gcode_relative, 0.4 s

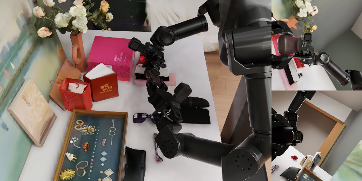R 279 -38 225, -8 98 20, 54 21 -81, 36. L 264 2 222, 34 -94 1, -77 -28 -58, 49. Camera 216 835 1035, 10 -68 -72, -99 -15 0

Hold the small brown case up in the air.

T1 G91 G1 X0.0 Y0.0 Z0.0 A0.0 B0.0 C0.0 S66.3
T2 G91 G1 X0.3 Y-0.6 Z-0.1 A-0.1 B0.2 C0.1 S6.1
